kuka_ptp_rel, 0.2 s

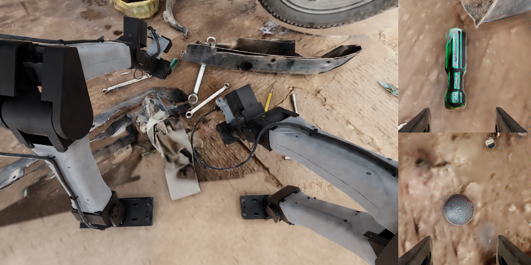R joints 27 79 39 -29 0 0, 254 -113 59, 33 16 -93, 45 -89 1, 54. L joints -9 124 84 -16 13 18, 512 118 64, 50 -31 -81, -52 -85 0, 53. Camera 55 1 598, 33 -3 -94, -3 -100 2

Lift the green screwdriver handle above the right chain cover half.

R: GRIP(53.9)
L: PTP_REL {A1 -0.05, A2 0.07, A3 -0.05, A4 0.14, A5 0.18, A6 0.01}
L: GRIP(52.4)
